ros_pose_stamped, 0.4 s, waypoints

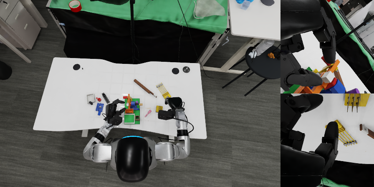R 282 -222 81, 5 11 -99, 94 32 9, 35, tips 3 64 134, 1 108 129, -42 45 65. L 285 74 116, 41 -78 -48, -87 -17 -47, 29, tips 14 -66 127, 12 -102 132, -36 -43 61. Camera -3 -33 1091, 36 0 -93, -2 -100 0
right_pose: {position: {x: 0.2823, y: -0.2219, z: 0.0810}, orientation: {x: -0.578, y: -0.814, z: -0.061, w: 0.011}}
right_gripper: {position: 0.0349}
right_thumb: {thumb_x: 0.0032, thumb_y: 0.0639, thumb_z: 0.1341}
right_index: {index_x: 0.0009, index_y: 0.1080, index_z: 0.1294}
right_middle: {middle_x: -0.0424, middle_y: 0.0453, middle_z: 0.0646}
left_pose: {position: {x: 0.2855, y: 0.0739, z: 0.1160}, orientation: {x: 0.585, y: -0.631, z: 0.492, w: 0.132}}
left_gripper: {position: 0.0285}
left_thumb: {thumb_x: 0.0138, thumb_y: -0.0661, thumb_z: 0.1265}
left_index: {index_x: 0.0124, index_y: -0.1021, index_z: 0.1316}
left_middle: {middle_x: -0.0363, middle_y: -0.0427, middle_z: 0.0605}

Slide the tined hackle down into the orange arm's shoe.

right_pose: {position: {x: 0.2771, y: -0.2044, z: 0.0791}, orientation: {x: -0.395, y: -0.914, z: -0.026, w: -0.092}}
right_gripper: {position: 0.0319}
right_thumb: {thumb_x: 0.0032, thumb_y: 0.0638, thumb_z: 0.1342}
right_index: {index_x: 0.0008, index_y: 0.1081, index_z: 0.1294}
left_pose: {position: {x: 0.2854, y: 0.0738, z: 0.1158}, orientation: {x: 0.584, y: -0.631, z: 0.492, w: 0.132}}
left_gripper: {position: 0.0341}
left_thumb: {thumb_x: 0.0140, thumb_y: -0.0669, thumb_z: 0.1264}
